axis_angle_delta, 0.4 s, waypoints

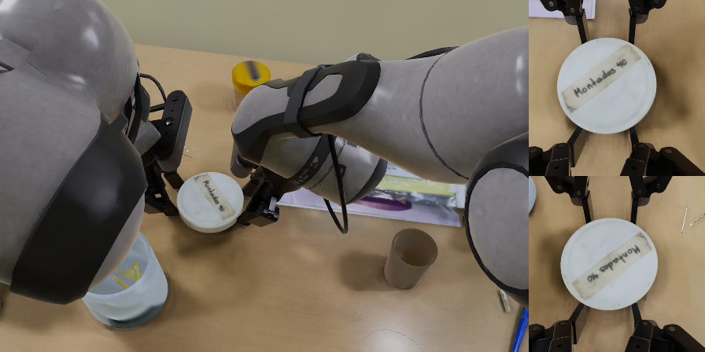R 559 31 20, 0 42 -91, 100 1 1, 50. L 559 148 16, 0 -41 -91, -100 1 0, 50. Camera 4 -5 857, 59 1 -81, 11 -99 6

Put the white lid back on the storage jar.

right position: -7.3 5.1 15.1; rotation: 0.21 0.98 -0.04 0.6
left position: -7.2 4.3 15.4; rotation: -0.80 0.20 0.56 1.2; gripper: 5.0
